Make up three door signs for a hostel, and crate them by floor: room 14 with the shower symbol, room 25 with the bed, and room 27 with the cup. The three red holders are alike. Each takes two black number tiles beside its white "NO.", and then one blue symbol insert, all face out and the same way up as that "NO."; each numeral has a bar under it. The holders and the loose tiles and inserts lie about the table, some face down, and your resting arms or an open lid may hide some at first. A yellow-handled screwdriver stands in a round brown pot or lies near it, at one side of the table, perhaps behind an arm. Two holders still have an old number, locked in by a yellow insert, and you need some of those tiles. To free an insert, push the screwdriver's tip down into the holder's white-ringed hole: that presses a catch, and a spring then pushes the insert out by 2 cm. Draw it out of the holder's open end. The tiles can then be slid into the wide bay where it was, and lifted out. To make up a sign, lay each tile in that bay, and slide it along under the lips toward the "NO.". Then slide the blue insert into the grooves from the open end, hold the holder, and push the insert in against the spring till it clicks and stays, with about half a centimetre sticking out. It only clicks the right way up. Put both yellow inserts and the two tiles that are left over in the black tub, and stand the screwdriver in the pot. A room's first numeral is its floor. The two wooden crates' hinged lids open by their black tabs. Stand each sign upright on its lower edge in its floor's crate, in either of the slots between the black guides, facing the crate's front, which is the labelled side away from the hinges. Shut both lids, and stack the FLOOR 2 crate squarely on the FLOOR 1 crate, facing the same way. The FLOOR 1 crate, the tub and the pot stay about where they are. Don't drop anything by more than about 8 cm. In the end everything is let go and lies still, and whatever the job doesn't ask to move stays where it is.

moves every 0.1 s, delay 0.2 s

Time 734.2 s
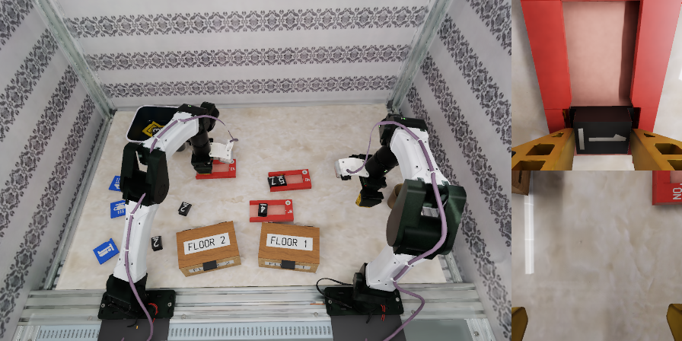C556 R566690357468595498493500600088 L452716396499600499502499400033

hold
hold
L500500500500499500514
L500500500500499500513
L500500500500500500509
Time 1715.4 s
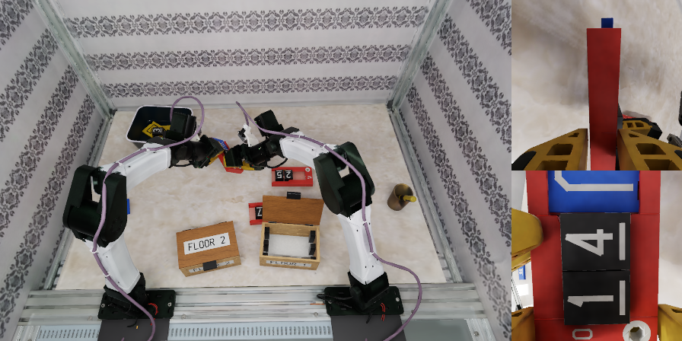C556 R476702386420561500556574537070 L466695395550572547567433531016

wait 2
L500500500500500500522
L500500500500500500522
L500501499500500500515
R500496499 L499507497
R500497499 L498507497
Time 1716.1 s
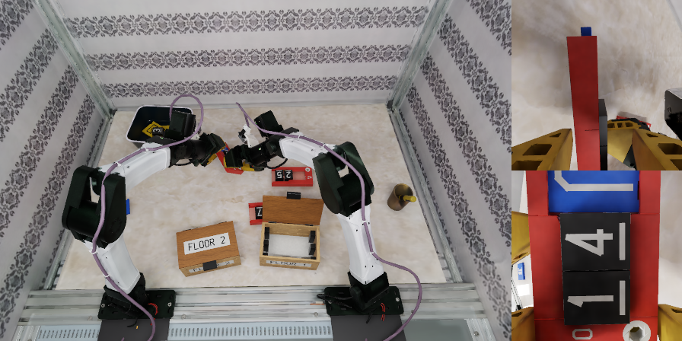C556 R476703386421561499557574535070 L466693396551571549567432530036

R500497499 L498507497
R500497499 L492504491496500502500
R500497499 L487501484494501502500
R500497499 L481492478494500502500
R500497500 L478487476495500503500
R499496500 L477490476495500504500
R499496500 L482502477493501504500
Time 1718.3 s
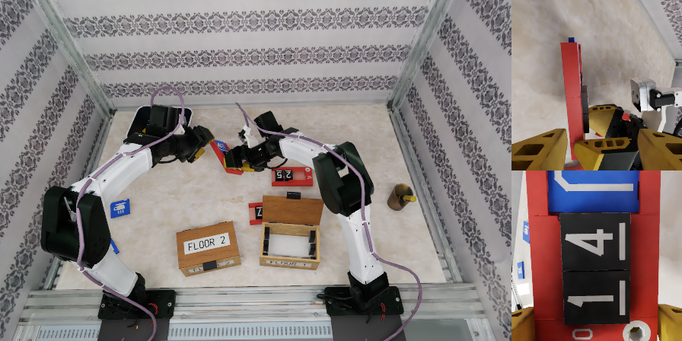C556 R476703385421561499557574535070 L460680391551568553564429528043

R500497501 L497519497496500504500
R500497500 L497509498498500503500
R500497501 L497503498
R500497501 L498501499
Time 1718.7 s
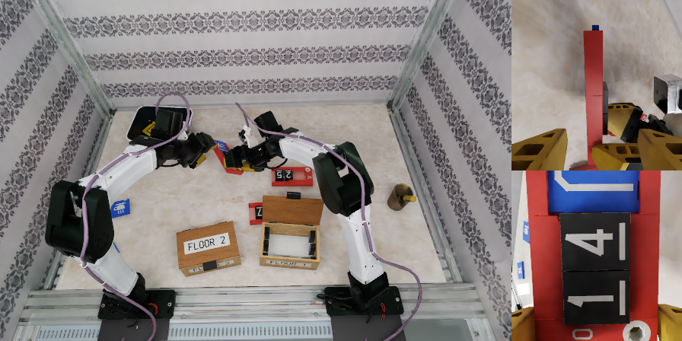C556 R476703385421561499557574535070 L460687389550572549566432532044

R500497501
R500497500
R500497500
R500497500
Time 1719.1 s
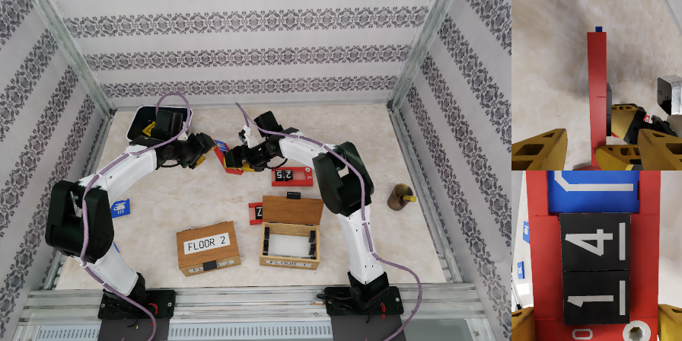C556 R476703385421561499557574535070 L459687389549572549567433532043

R500498500
hold
hold
L500498501
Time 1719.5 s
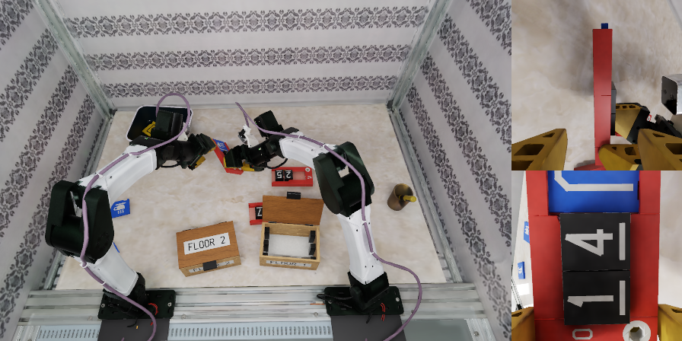C556 R476703385421561499557574536070 L459687389549573548567434532043

L500498501
L501498501
L505502505501500498500
L510506510
L513511513501501497500
L515511514501501497500
L515505514502500497500
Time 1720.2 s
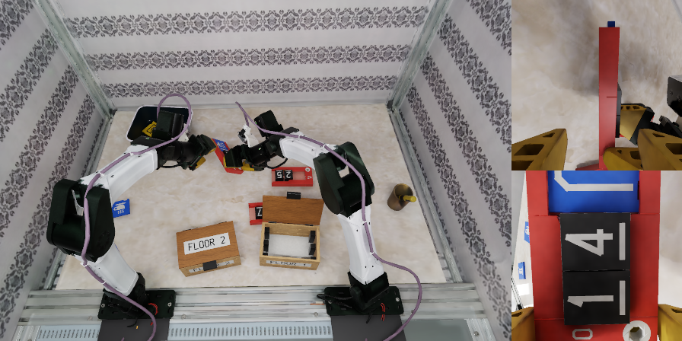C556 R476702386421561499557574536070 L460690389548574547568435533043

L514498514503500496500
L512493514504499496500
L511492514505499496500
L511493514504499497500
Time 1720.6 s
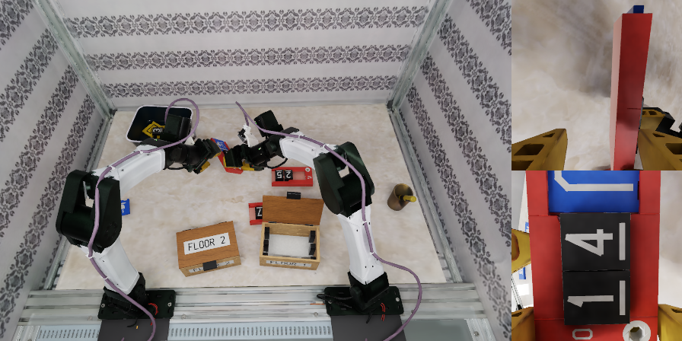C556 R475702386421561499557574536070 L462696390549576543569436534043

L511495513504499497500
L511497513503499497500
L510497512503499497500
R498500499 L509496511503499497500
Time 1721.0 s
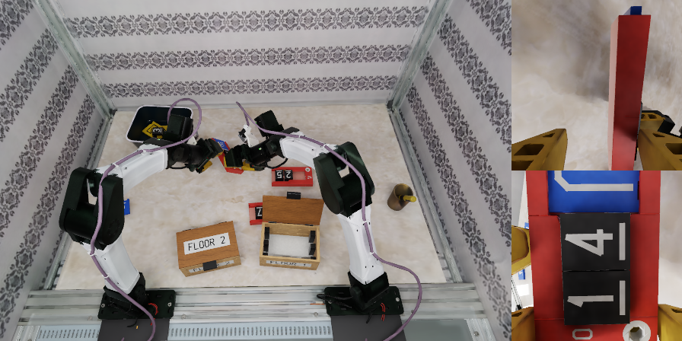C556 R476703386421561500557574536070 L463697391549575544569436534043

R497499499 L508495511503499497500
R497498498 L507494510503499497500
R497498498 L507494510503499497500
R497498498 L507494510503499497500
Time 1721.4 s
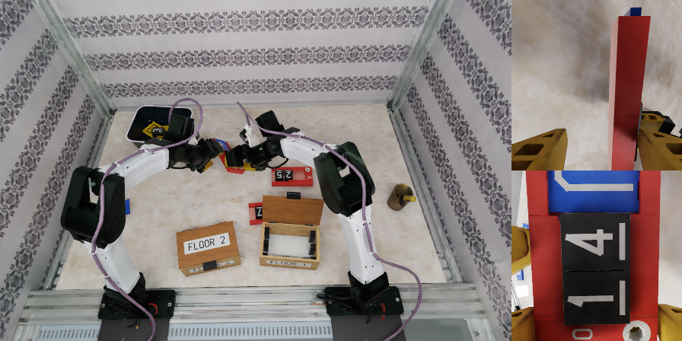C556 R477703386421561500558574535070 L464697392549575544569436533043

R497498498 L507494510503498497500
R497498498 L506494509503499497500
R496498498 L505494507503499498500
L502494504
R503500505 L500495502
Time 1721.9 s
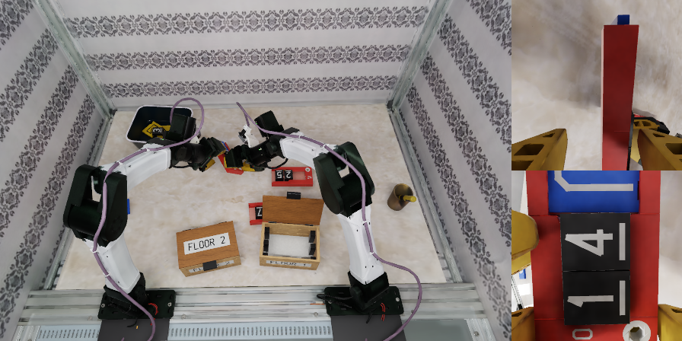C556 R475703384420560498556575536070 L466697394550574545567434533043

R504501506 L500497500
R504501506 L499499498
R503500506 L499499498
R503500505 L499499498
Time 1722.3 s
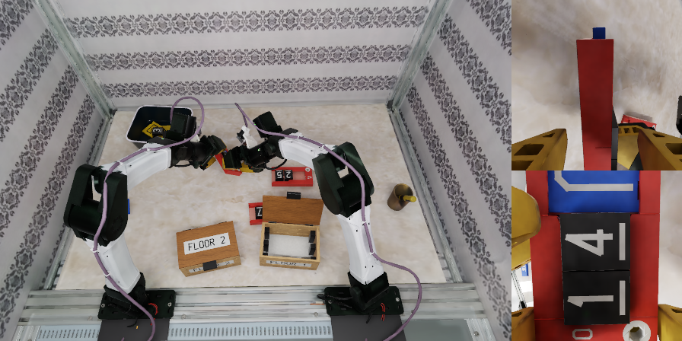C556 R475702384420560497555575536070 L466696395551573546567433532044

R502501504 L499499498
R502502503 L499499498
R502502503 L499499498
R502502503 L499499498
R502502502 L499499498
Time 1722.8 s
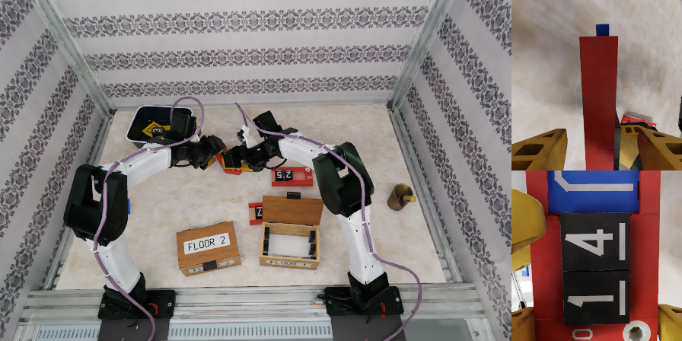C556 R474702384420560498555575536070 L466696395551573546567433532044

R502502501 L499499498
R501502500 L499499498
R501502500 L499499498
L499499498
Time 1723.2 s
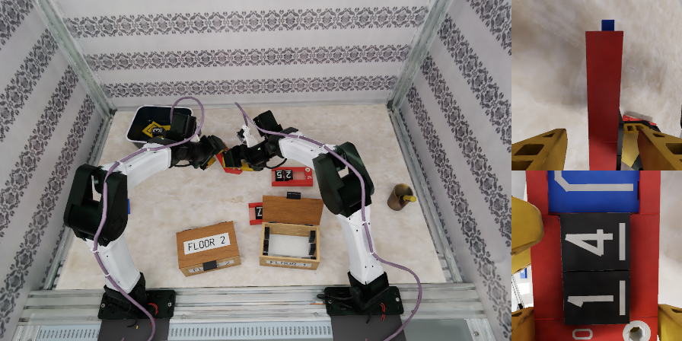C556 R475702385420561499556574537070 L466696395551573546567433532044

L500499498
hold
hold
hold
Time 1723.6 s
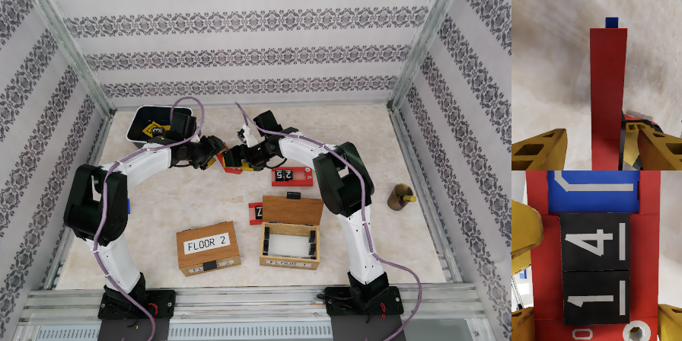C556 R475702385420561499556574537070 L466697394550573546567433533044

R500502499
hold
hold
hold
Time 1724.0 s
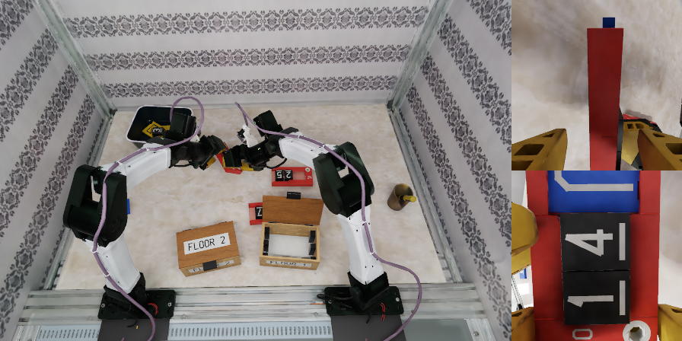C556 R475702385420561499556574537070 L466696394551573546567433533044

hold
L499501500500500500464
L499501500500500500464
L499501500500500500482
L499501500500500500493
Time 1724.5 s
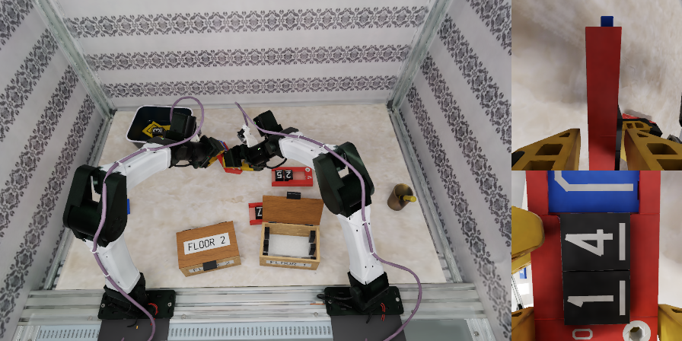C556 R475702385420561499556574537070 L466696394550573546567433533016

L499501500500500500493
L499501500500500500493
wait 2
R500501499500500500522
R500501499500500500522
R500501499500500500515
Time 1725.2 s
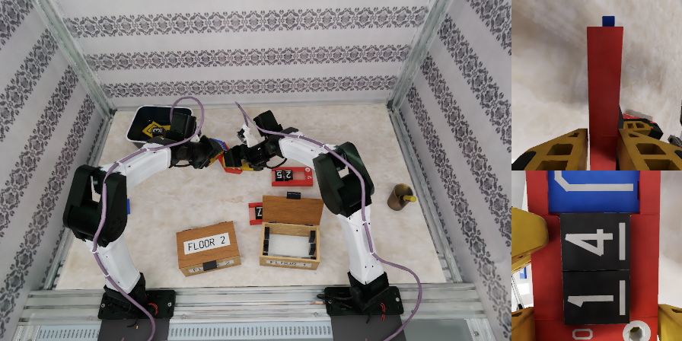C556 R475702385420561499556574537075 L466696394550573546567433533016

R500502499
R501502499 L500498502
R501502498 L500498502
R512498496498499499500 L501498502
R522494494497499498500 L501498502
R534485495497500497500 L498495499
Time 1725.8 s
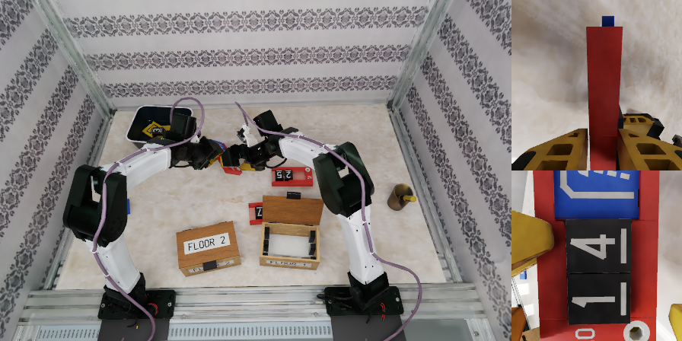C556 R475702386420560500556574538091 L466697394550574546567434533016

R540477494497502497500 L494491497
R539474491498503497500 L493489495
R525483487496501497500 L494489496
R517484489498503497500 L499485502504503499490
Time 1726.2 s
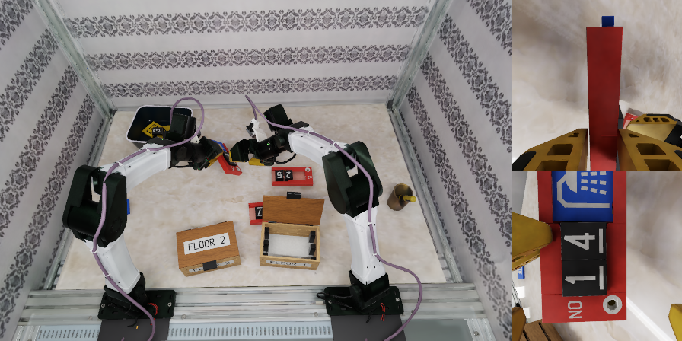C556 R484697388421561503558572538091 L465696393550574546567434533016

R514483494499505496500 L504482508507505498490
R509489494499505497500 L507484509507506498490
R503496494498504497500 L509485510506505497490
R500506493496503497500 L510484511506505497490
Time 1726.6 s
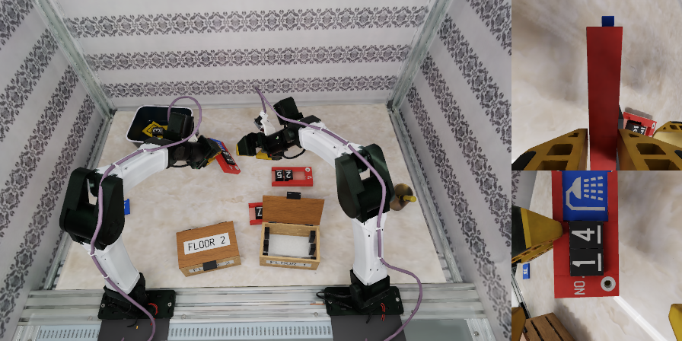C556 R488689388421561507558571539091 L465695393550573547568434532016

R498514495495502496500 L512484512506505496490
R496515495495502497500 L513485512506505496490
R493515495496501497500 L514487512506505496490
R493515495496501497500 L513488512506505496490
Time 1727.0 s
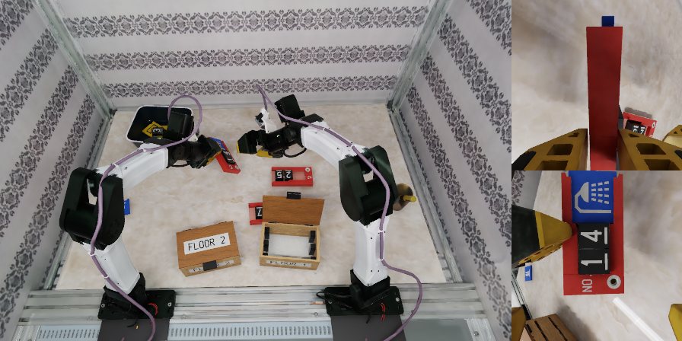C556 R489687388421561509559571539091 L465694394550572547568433530016

R495516496496501497500 L512489512506505497490
R497516497496502497500 L511489512505504497490
R498516498496502497500 L511490511505504497490
R498516498496502497500 L510490511504504497490
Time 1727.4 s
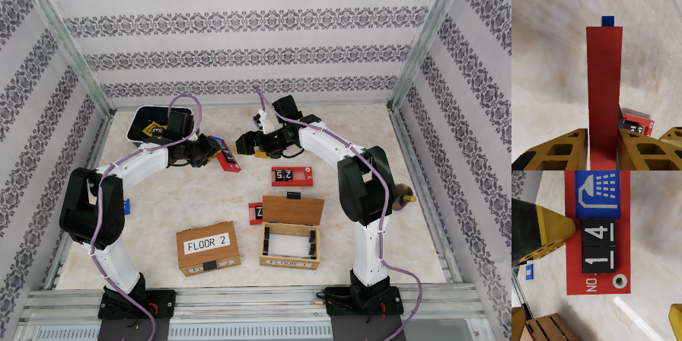C556 R487687387421561509558571540091 L465693394551572548568433529016

R499516497495502497500 L510491511504504497490
R499515497496502497500 L509493509504504497490
R500514498496501497500 L506497505502503498490
R500511500497501498500 L503501501
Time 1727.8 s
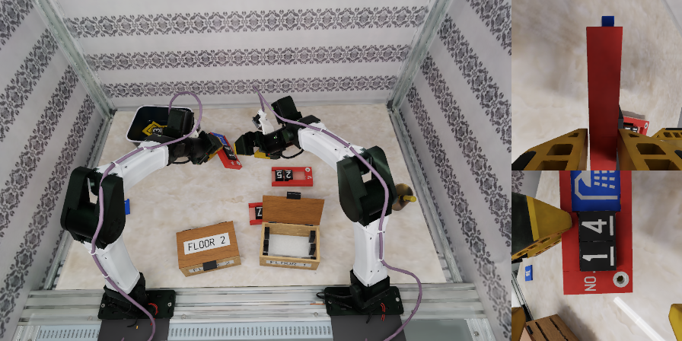C556 R487688387422562509560571538091 L467690397553569549567430525016

R500508501 L502502500
R500505500
hold
hold
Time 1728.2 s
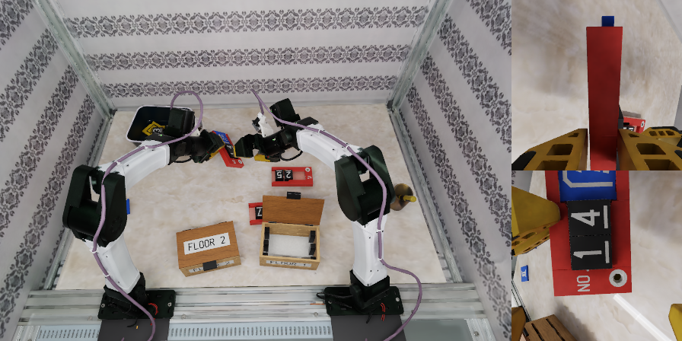C556 R487691387423563508561570536091 L468691397555568548567430524016

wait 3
R492501503502500501500
R485503506503500502500
R480507506503499502500
R480509507503499502500
R484506508503500502500
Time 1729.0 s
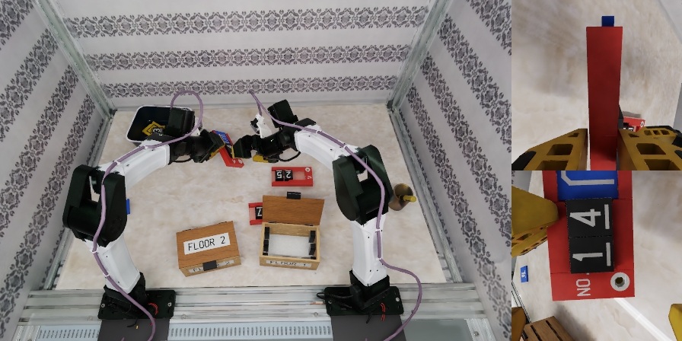C556 R484692387423563507561570536091 L468691397555568549567430524016

R487500509504500502500
R490495509504501503500
R491495509504500502500
R491495508504500502500
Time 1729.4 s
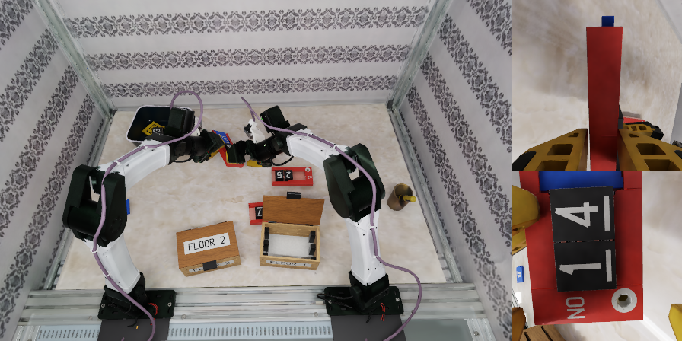C556 R480697386423563506560571536091 L468691397555568549567430524016

R490498508503500501500
R490498507503500502500
R490496508504500502500
R493493508504500502500
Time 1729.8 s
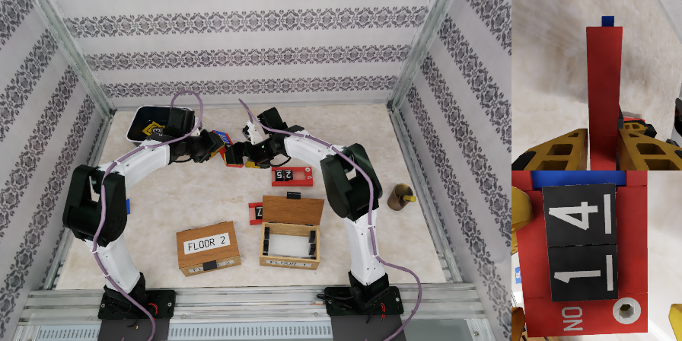C556 R478699386423563505560571536091 L468691397555568549567430524016

R495491509504501502500
R496491509504501502500
R496491509504501502500
R496491508504500502500
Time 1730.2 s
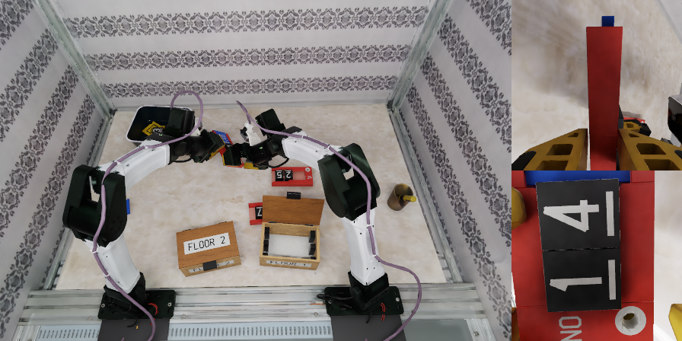C556 R477700386423563505560571536091 L468691397555568549567430524016

R496492507504500502500
R497494505
R499498502
hold
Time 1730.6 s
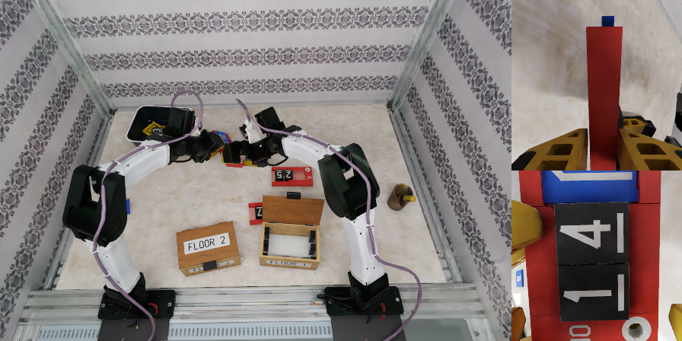C556 R476698388422562507559571538091 L468691397555568549567430523016

hold
hold
R500500500500500500469
R500500500500500499469
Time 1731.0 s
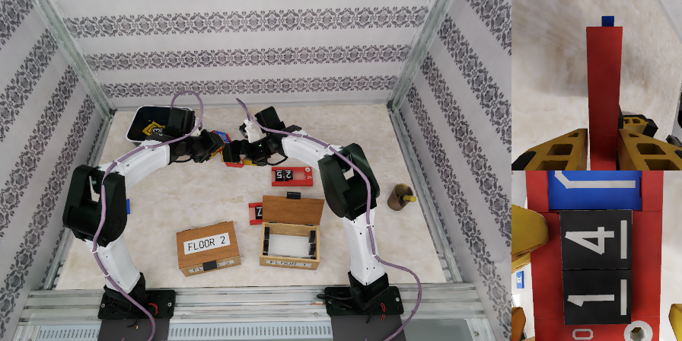C556 R476697388421561507559571539091 L468691397555568549567430523016

R500500500499500499484
R500499500499500500491
R500500500499500500490
R500500499499500500490
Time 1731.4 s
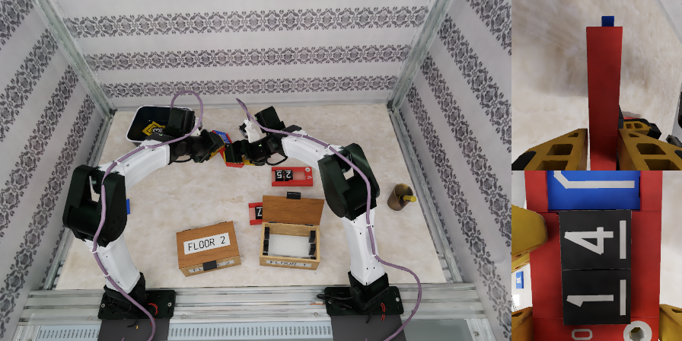C556 R476697388422562508559571539070 L468691397555568549567430523016

hold
hold
L500500500500500500522
L500500500500500500522
L500500499500500500517
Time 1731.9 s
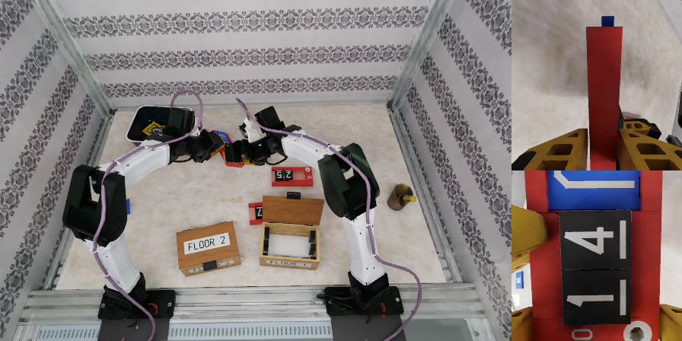C556 R476698388422562507559571539070 L468691397555568549567430523018

R500496499 L499503498
R499494500 L498504498
R499494500 L498504498
R499494500 L491501491497500501500
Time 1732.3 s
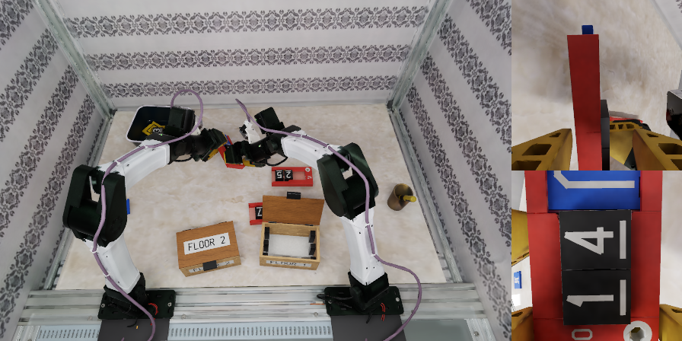C556 R477699388422563507560571537070 L468690398555567550567429522037

R499494500 L484498485495500502500
R499494500 L477489479496500502500
R499494500 L474481474496500502500
R499494500 L472476474
R499494500 L477485477497500502500
R499494500 L482494481497500502507
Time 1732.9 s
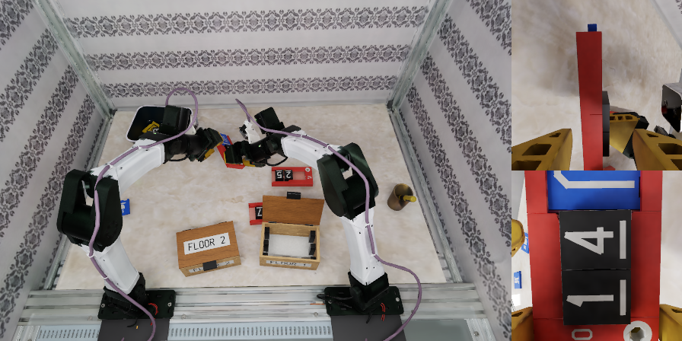C556 R477699388422563507560571537070 L464683395554567550567429523037

R499495500 L484498484498499502507
R499495500 L485497486499498502500
R499495500 L486498487
R499495500 L490502490
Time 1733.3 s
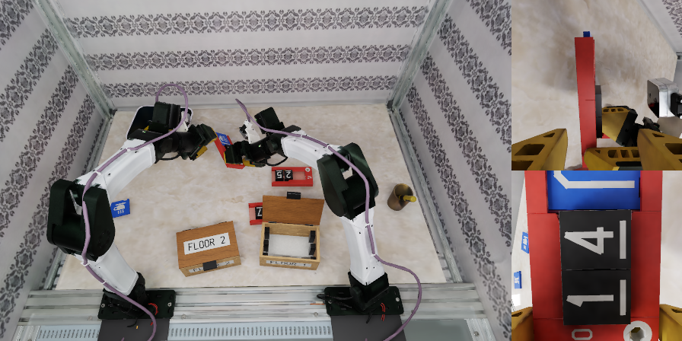C556 R477699388422563507560571537070 L461680393553567552567429523043

R499495500 L493509492497500502500
R499495500 L495513493497500502500
R499495500 L497514494497500502500
R500496500 L499516495497500502500
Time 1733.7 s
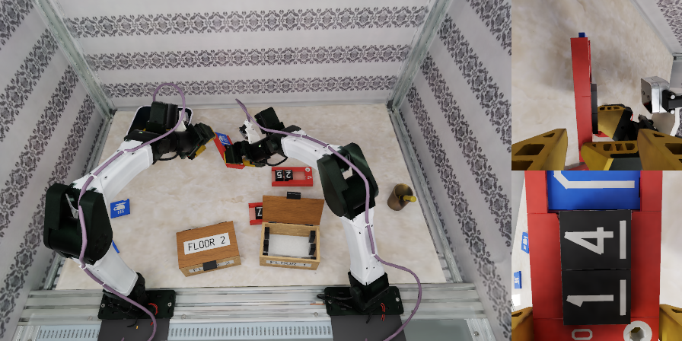C556 R476699388422562507560571537070 L461678392554566553566428522043

R500496500 L498516497497500502500
R500496500 L497516497497500502500
R500497500 L497516497497500502500
R501498500 L497516497497500502500
L497516497497500502500
L497516496497500502500
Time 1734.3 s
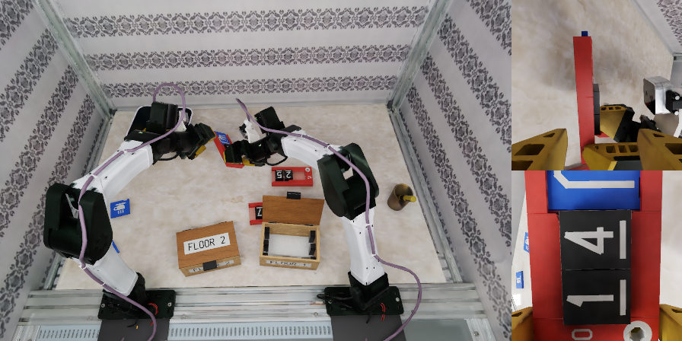C556 R476698388422562507559571538070 L461678393554566553566428522043

L497514496497500502500
L497509498
L498503500
hold
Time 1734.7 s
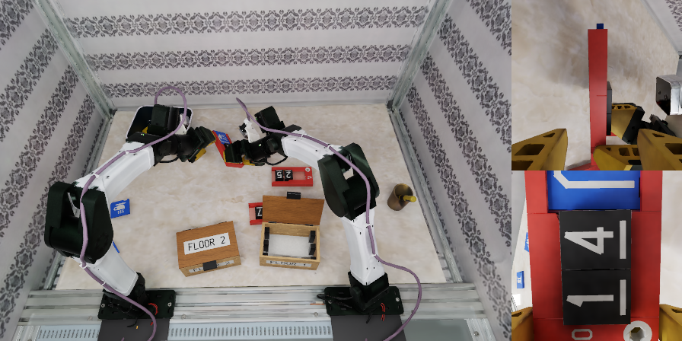C556 R476698388422562507559571538070 L461681392553568551567429524043

hold
hold
hold
hold
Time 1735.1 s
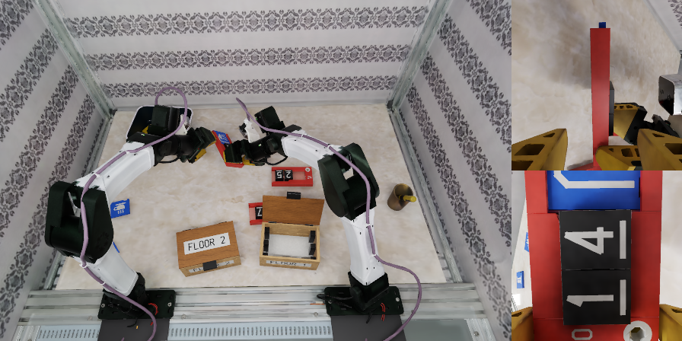C556 R476698388422562507559571538070 L461682392553568551567430524043

L504504504500499499500
L509507509
L512511512500500498500
L515511511
L514506511
L513500510502500497500
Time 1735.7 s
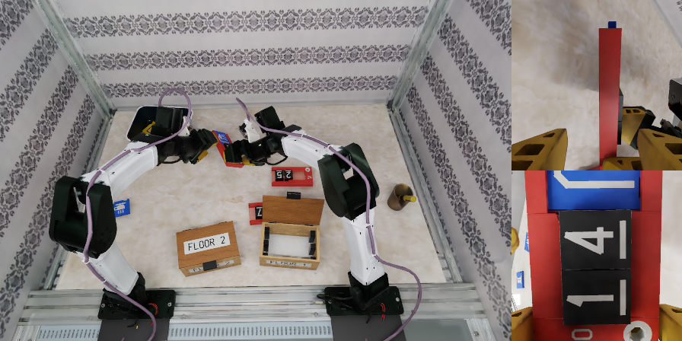C556 R476698388422562507559571538070 L462686393553569549568431524043

L510497509502499497500
L509497508501499497500
L510496508
L511497508
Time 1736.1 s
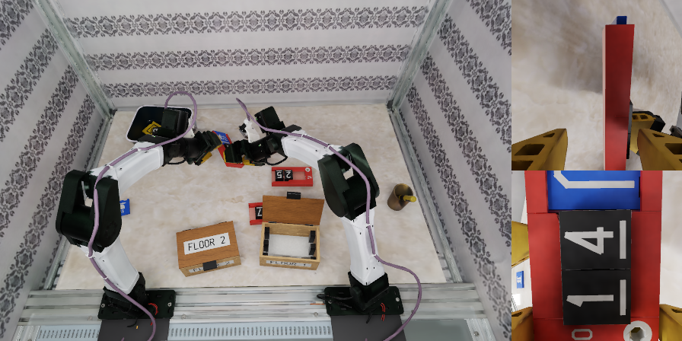C556 R476698388422562507559571538070 L464690395554569548568431524043

L511498508501499498500
L510496508
L508493507
L507489508502498497500
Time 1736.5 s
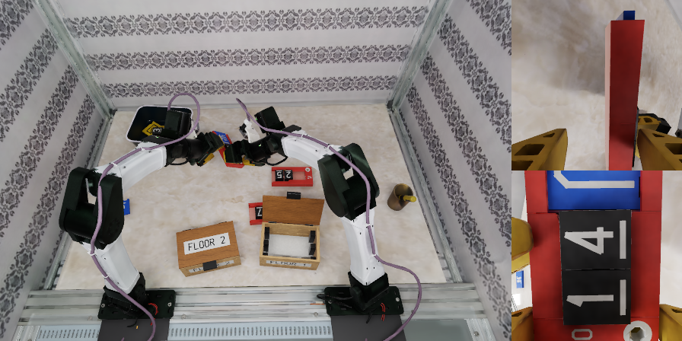C556 R476698388422562507559571538070 L465693395554570547569431524043

L506489507502498497500
L506488507502498497500
L506489507502499498500
L506489507502499498500
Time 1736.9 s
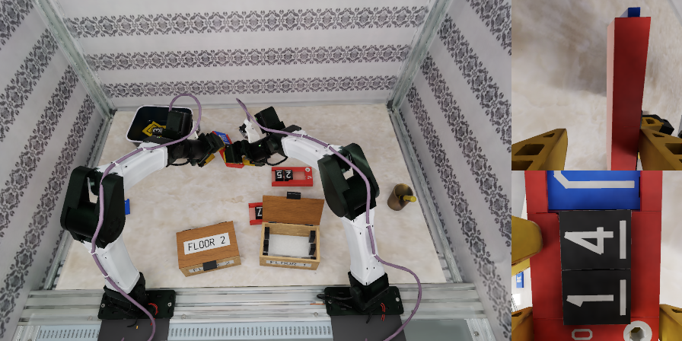C556 R476698388422562507559571538070 L466693395554570547568431525043

L504491505
L502496502
hold
hold
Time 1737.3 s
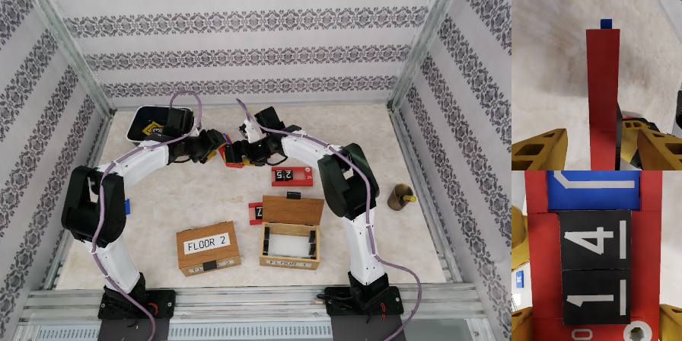C556 R476698388422562507559571538070 L467690397554568549567430524043

hold
L500500500500500500464
L500500500500500500464
L500500500500500500483
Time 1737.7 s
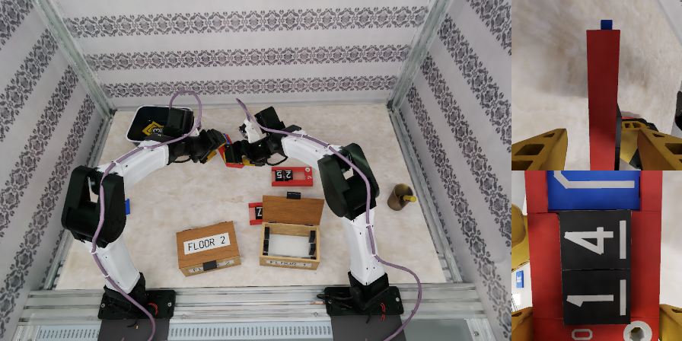C556 R476698388422562507559571538070 L467690397554568549567429524025

L500500500500500500493
L500500500500500500493
L500500500500500500493
hold
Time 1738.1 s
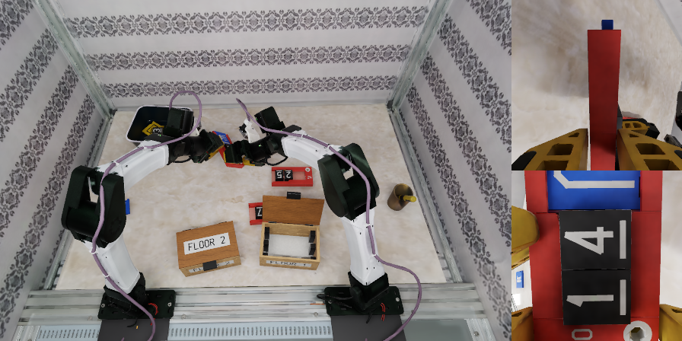C556 R476698388422562507559571538070 L467690397554568549567430524016

hold
R500500500500500500522
R500500500500500500522
R500500500500500499515
R501502499 L500497500
R501503499 L501496499
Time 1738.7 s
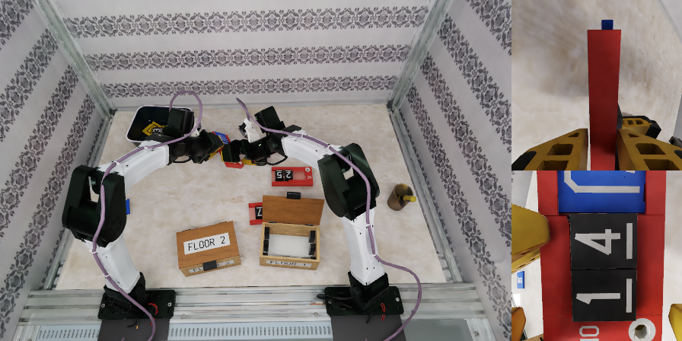C556 R476697388421561507558571539091 L467691397553569549567430525016

R501502499 L501496499
R510499496497500498500 L501496499
R519496493496499497500 L500497499
R528489492496500497500 L500497499
R532484492496500498500 L500497499
R531485491496500498500 L501497499
